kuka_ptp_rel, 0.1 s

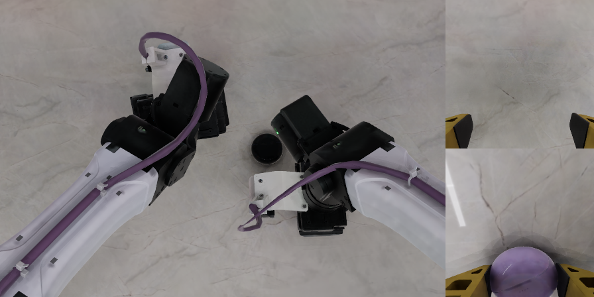R joints 27 112 71 -50 0 -60, 306 -152 19, -1 0 -100, 100 -6 -1, 49. L joints -37 125 93 -24 -19 -34, 469 28 68, 60 -5 -79, 3 -100 9, 75. Camera 180 -3 780, 28 -3 -96, -10 -100 0

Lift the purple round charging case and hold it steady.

R: PTP_REL {A1 0.02, A2 0.04, A3 -0.42, A4 0.61, A5 0.04, A6 2.60}
R: GRIP(7.0)
L: GRIP(75.3)
